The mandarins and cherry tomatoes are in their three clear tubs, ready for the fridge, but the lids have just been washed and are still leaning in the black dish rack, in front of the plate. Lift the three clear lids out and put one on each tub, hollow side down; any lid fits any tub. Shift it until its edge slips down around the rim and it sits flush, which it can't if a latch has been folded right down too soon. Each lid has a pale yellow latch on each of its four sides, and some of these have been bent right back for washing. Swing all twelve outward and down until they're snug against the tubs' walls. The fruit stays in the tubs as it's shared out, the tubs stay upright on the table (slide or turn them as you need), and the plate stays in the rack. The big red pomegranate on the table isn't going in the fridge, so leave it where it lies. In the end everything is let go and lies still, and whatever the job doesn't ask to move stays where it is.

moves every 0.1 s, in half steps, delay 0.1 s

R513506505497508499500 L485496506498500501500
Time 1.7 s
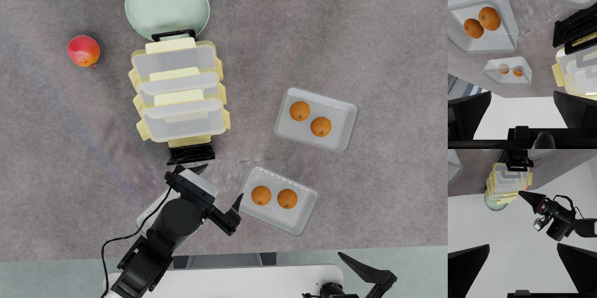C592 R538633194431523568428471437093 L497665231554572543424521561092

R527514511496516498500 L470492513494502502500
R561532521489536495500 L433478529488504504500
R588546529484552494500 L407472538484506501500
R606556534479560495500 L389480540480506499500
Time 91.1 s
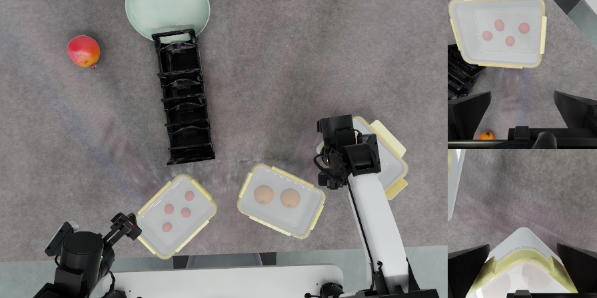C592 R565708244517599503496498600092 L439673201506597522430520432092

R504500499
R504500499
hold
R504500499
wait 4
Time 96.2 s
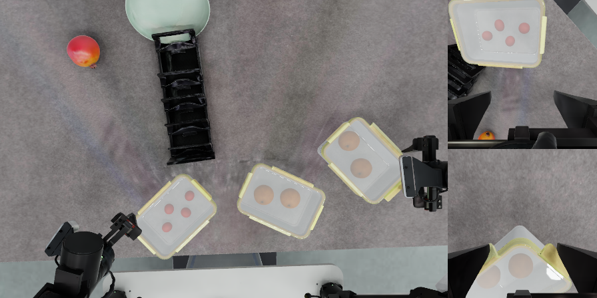C592 R610700230485599496502497400092 L439673201506597522430520432092

R469526507507498507500
R465522505507500507500
R461520515507500510500
R460520523507500510500
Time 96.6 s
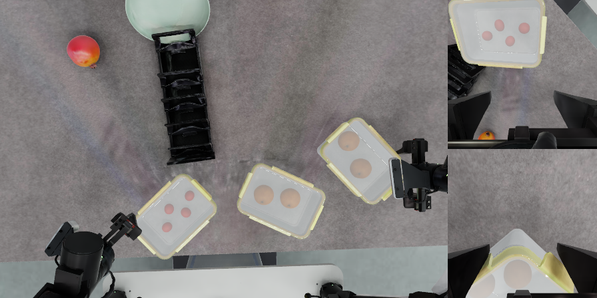C592 R608705229486599497503498400092 L439673201506597522430520432092

R462518526505500511500
R464516525505500511500
R472508519505500511500
R475502517506500513500
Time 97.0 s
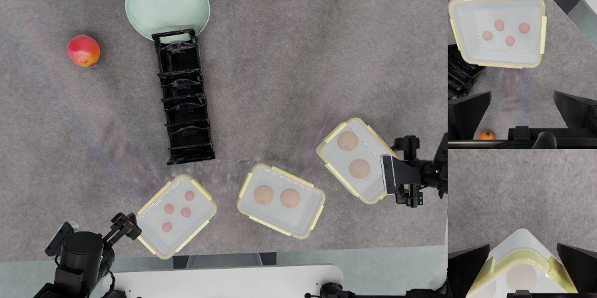C592 R605707231487599497504498400092 L439673201506597522430520432092

R479500515506500513500
R477500516505500511500
R476500514505500511500
R479498515505502511500
R479498515507502510500
R479498515507500510500
R479498515507500510500
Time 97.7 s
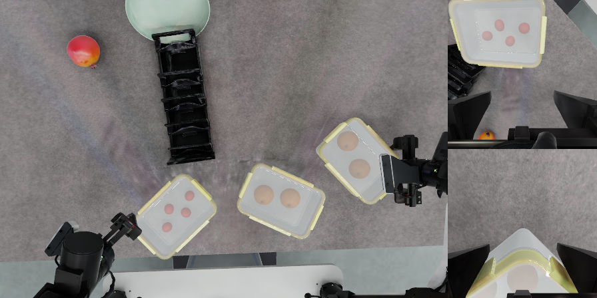C592 R605708231486599497503497400092 L439673201506597522430520432092

R480498514507500510500
R480498514507500510500
R479496515507500510500
R479496515507500510500
R480496514507500510500
R480496514505500511500
R479496515507500510500
R479496515507500510500
R480498514505500511500
R480496514507500510500
R479496515507500510500
R479496515507500510500
R479496515507500510500
R480496514507500510500
R480496514507500510500
R482498513505500511500
R482498513505500511500
R485492513507500510500
R489488512507500510500
R500472510505500511500
R508458509504500509500
R509436503503500508500
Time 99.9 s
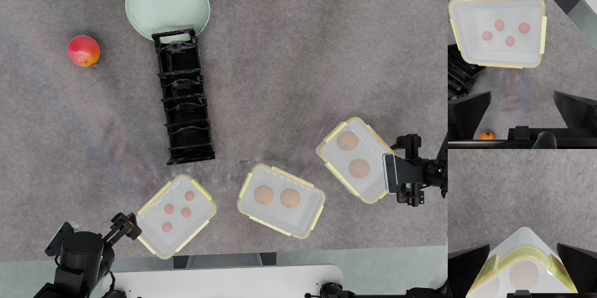C592 R607703232485599499503499400092 L439673201506597522430520432092

R504420499502500506500
R493406490503498505500
R487402482508498504500
R480404470509498503500
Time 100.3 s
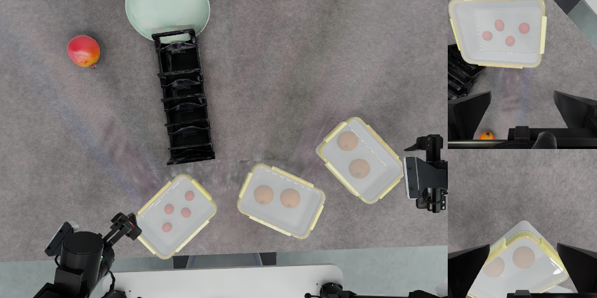C592 R608687230485599500503501400092 L439673201506597522430520432092

R477410467511500502500
R475424471511498502500
R477436477511498502500
R483458485509500503500
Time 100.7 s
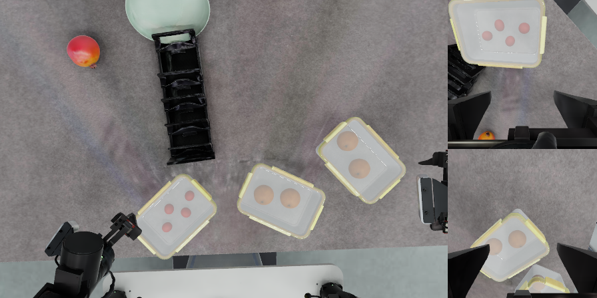C592 R606673224488599505503506400092 L439673201506597522430520432092

R485470493508500504500
R490484502505500504500
R490492507503500505500
R490496507503500505500
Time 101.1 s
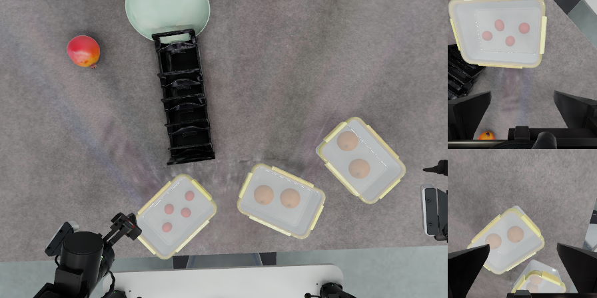C592 R606670222488599507503507400092 L439673201506597522430520432092

R490496507503498505500
R490498507503498505500
R490498507503500505500
R491498508505500504500
R491498508503500505500
R491496508503498505500
R491496508503498505500
R491496508505500504500
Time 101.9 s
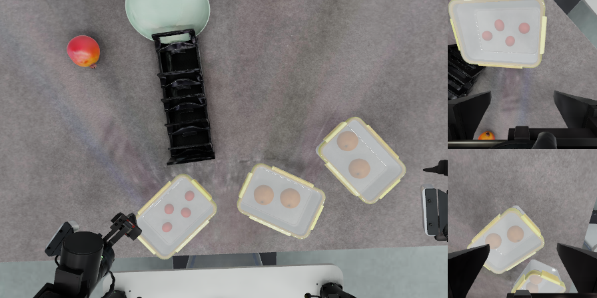C592 R606669222488599507503507400092 L439673201506597522430520432092

R491498508505500504500
R491498508503500505500
R491498508503498505500
R490498507503498505500
